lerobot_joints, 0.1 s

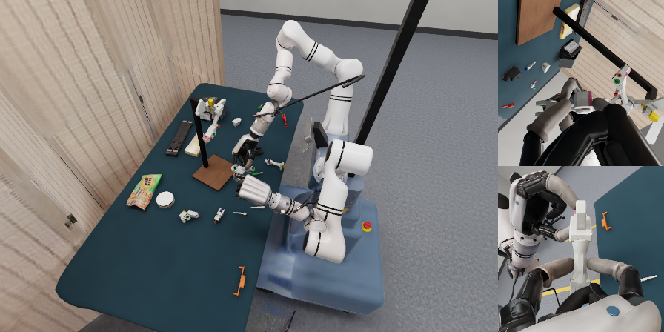R joints 102 -70 26 -107 60 39 -11, 311 139 239, -30 89 -35, 76 0 -65, 14, tips 14 96 114, 4 114 148, -8 77 94, -25 82 78, -43 76 77. L joints -6 -100 -2 -99 104 106 34, 313 205 255, 60 -75 -29, 62 20 76, 23, tips 18 96 115, 44 116 141, 34 76 79, 51 74 70, 61 81 51. Camera 133 785 1053, 15 -63 -76, -97 -24 0
{"right_j1.pos": 102.3, "right_j2.pos": -69.8, "right_j3.pos": 26.4, "right_j4.pos": -106.8, "right_j5.pos": 59.9, "right_j6.pos": 39.4, "right_j7.pos": -11.2, "right_grip.pos": 13, "right_thumb_x.pos": 14.3, "right_thumb_y.pos": 96.4, "right_thumb_z.pos": 114.0, "right_index_x.pos": 4.5, "right_index_y.pos": 113.9, "right_index_z.pos": 148.0, "right_middle_x.pos": -8.0, "right_middle_y.pos": 77.4, "right_middle_z.pos": 93.8, "right_ring_x.pos": -24.7, "right_ring_y.pos": 81.6, "right_ring_z.pos": 77.5, "right_little_x.pos": -43.2, "right_little_y.pos": 75.6, "right_little_z.pos": 77.1, "left_j1.pos": -5.7, "left_j2.pos": -99.6, "left_j3.pos": -1.6, "left_j4.pos": -99.3, "left_j5.pos": 104.3, "left_j6.pos": 105.7, "left_j7.pos": 34.0, "left_grip.pos": 23, "left_thumb_x.pos": 18.0, "left_thumb_y.pos": 95.6, "left_thumb_z.pos": 115.3, "left_index_x.pos": 44.2, "left_index_y.pos": 116.4, "left_index_z.pos": 141.0, "left_middle_x.pos": 34.2, "left_middle_y.pos": 75.6, "left_middle_z.pos": 78.7, "left_ring_x.pos": 50.9, "left_ring_y.pos": 74.4, "left_ring_z.pos": 69.8, "left_little_x.pos": 60.8, "left_little_y.pos": 80.5, "left_little_z.pos": 51.3}

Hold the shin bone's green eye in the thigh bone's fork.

{"right_j1.pos": 102.3, "right_j2.pos": -69.8, "right_j3.pos": 26.4, "right_j4.pos": -106.8, "right_j5.pos": 59.9, "right_j6.pos": 39.4, "right_j7.pos": -11.2, "right_grip.pos": 0, "right_thumb_x.pos": 14.3, "right_thumb_y.pos": 96.4, "right_thumb_z.pos": 114.1, "right_index_x.pos": 4.5, "right_index_y.pos": 113.9, "right_index_z.pos": 148.0, "right_middle_x.pos": -8.0, "right_middle_y.pos": 77.4, "right_middle_z.pos": 93.8, "right_ring_x.pos": -24.7, "right_ring_y.pos": 81.6, "right_ring_z.pos": 77.5, "right_little_x.pos": -43.2, "right_little_y.pos": 75.6, "right_little_z.pos": 77.0, "left_j1.pos": -4.1, "left_j2.pos": -97.2, "left_j3.pos": -0.3, "left_j4.pos": -100.2, "left_j5.pos": 105.4, "left_j6.pos": 107.1, "left_j7.pos": 32.8, "left_grip.pos": 29, "left_thumb_x.pos": 17.8, "left_thumb_y.pos": 95.8, "left_thumb_z.pos": 114.8, "left_index_x.pos": 44.2, "left_index_y.pos": 115.7, "left_index_z.pos": 140.7, "left_middle_x.pos": 34.2, "left_middle_y.pos": 75.6, "left_middle_z.pos": 78.6, "left_ring_x.pos": 50.9, "left_ring_y.pos": 74.4, "left_ring_z.pos": 69.8, "left_little_x.pos": 60.8, "left_little_y.pos": 80.5, "left_little_z.pos": 51.3}
